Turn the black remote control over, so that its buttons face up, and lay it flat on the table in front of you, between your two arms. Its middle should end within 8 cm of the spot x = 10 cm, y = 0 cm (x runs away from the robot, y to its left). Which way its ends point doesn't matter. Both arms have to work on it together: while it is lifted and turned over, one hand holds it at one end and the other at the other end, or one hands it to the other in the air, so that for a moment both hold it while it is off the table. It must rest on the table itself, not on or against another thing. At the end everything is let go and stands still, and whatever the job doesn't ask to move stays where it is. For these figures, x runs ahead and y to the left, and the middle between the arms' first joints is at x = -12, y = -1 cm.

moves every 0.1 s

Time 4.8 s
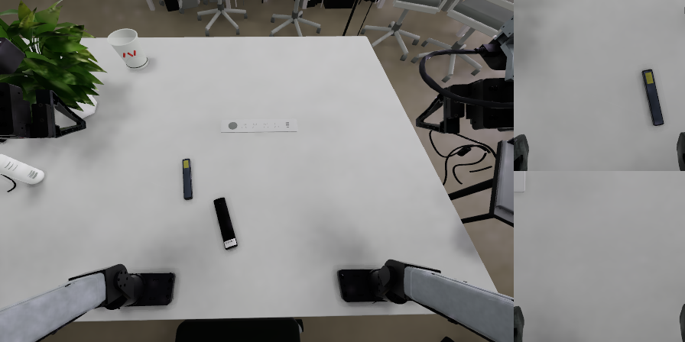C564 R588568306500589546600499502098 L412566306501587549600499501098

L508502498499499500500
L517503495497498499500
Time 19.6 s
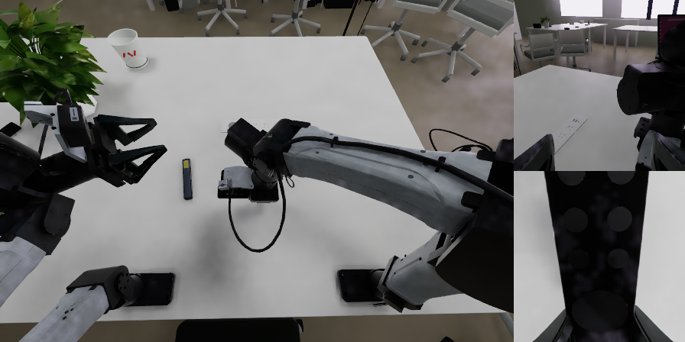C564 R502628293488599502497497600035 L457568301589500547547498411064

R521549493498503481490
R517533496498503489490
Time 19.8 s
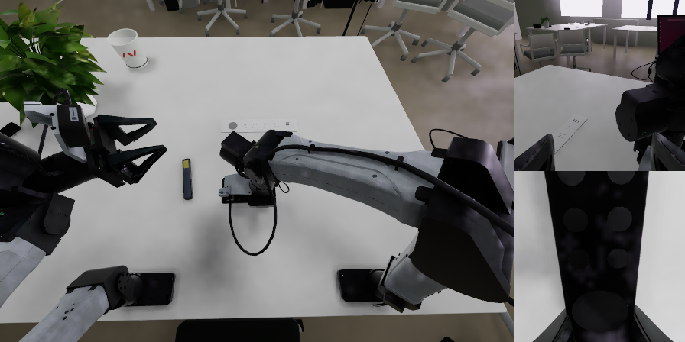C564 R504633293495600503498496600035 L457568301589500547547498411064

R514528495497502493490
R512525494496501494490
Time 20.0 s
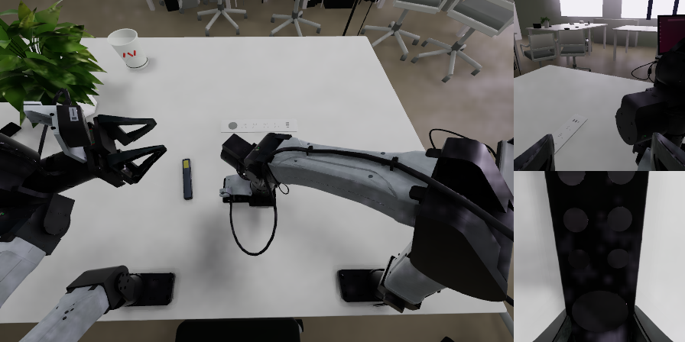C564 R504635294495600505498495600035 L457568301589500547547498411064

R513524492495501494490
R513520491494500494490
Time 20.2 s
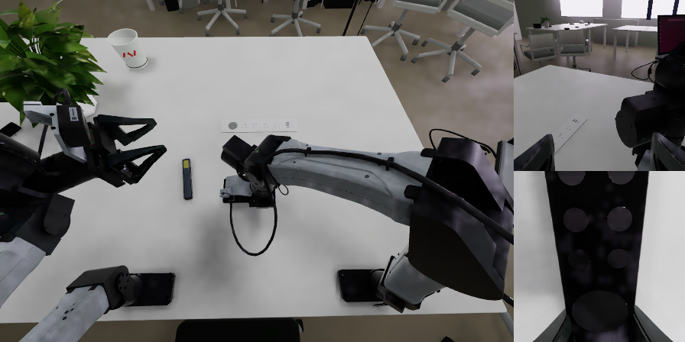C564 R504636294495600505499495600035 L457568301589500547547498412064

R513518491494500494490
R513517490494500493490
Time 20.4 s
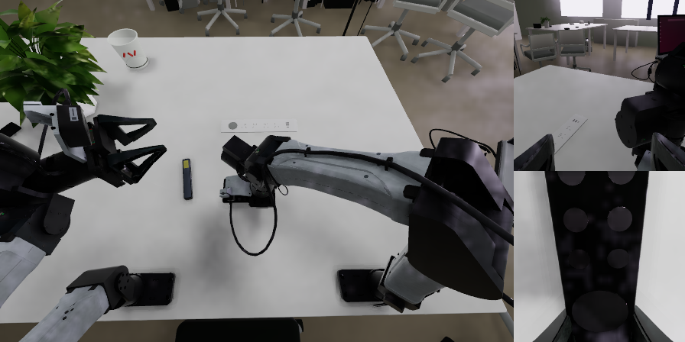C564 R503637294495600506499494600035 L457568301588500547547498412064

R513517490494500493490
R514517489494500493490
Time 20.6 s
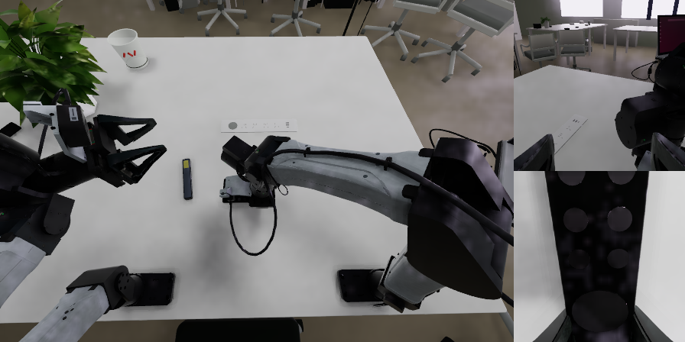C564 R504637294495600505499495600035 L457568301588500547547498412064

R514516490493500493490
R513514490494500494490
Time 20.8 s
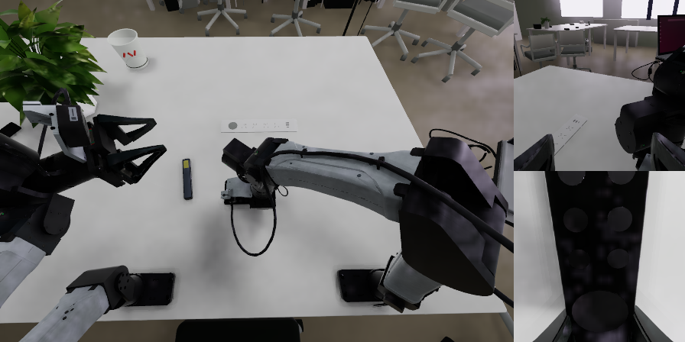C564 R505639293498600503498497600035 L457568301588499547547499412064

R510508492496500495490
R507503494497500497490
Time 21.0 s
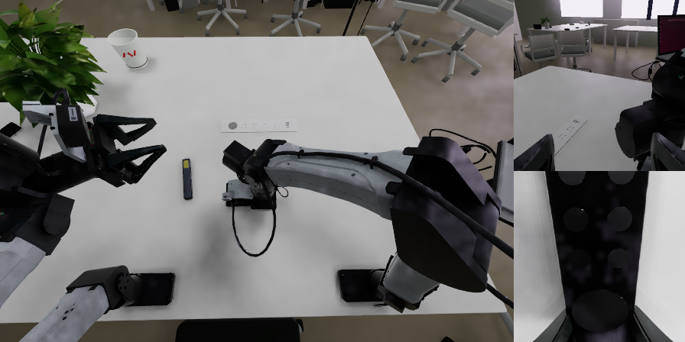C564 R506640292499600502498498600035 L457568301588499547547499412064

R505501495498500498490
R504501496
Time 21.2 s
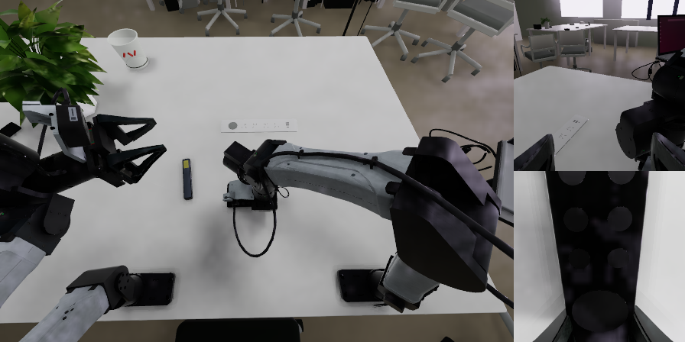C564 R506640292500600501498499600035 L457568301588499547547499412064

R502501498
R502501498
R502501498
R502501498
R502501498
R502501498
R502501498
R502501498
R502501498
R502501498
R501500499
R500499500
R500499500500500500527
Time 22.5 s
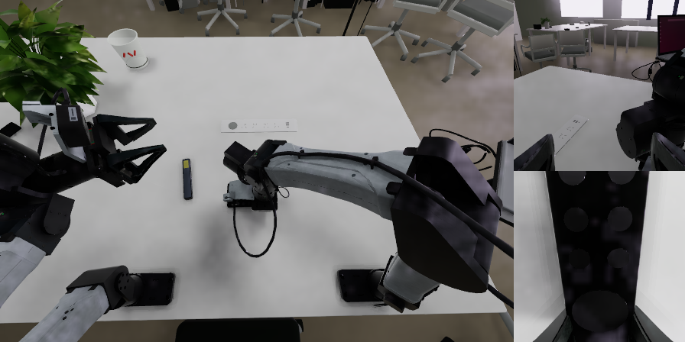C564 R506640292500600501498499600035 L457568301588499547547499412064

R500499500500500500527
R500499501500500500524
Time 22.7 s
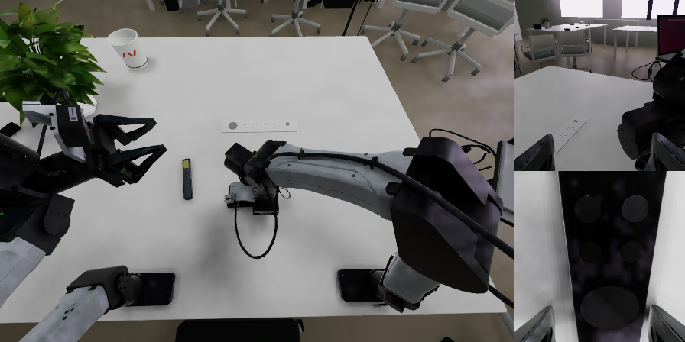C564 R507641291501600500498500600060 L457568301588499547547499412064

R496498505
R496498505
R496498505
R496498505
R496489505
